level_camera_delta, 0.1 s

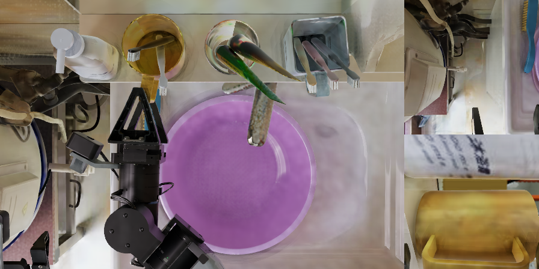R -97 801 40, 4 1 100, -1 -100 1, 94. L -293 821 -163, 1 88 48, 100 -1 0, 98. Camera 1137, -2 100 -1, 100 2 0

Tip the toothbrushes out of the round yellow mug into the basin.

R505500510500496502499 L500500500
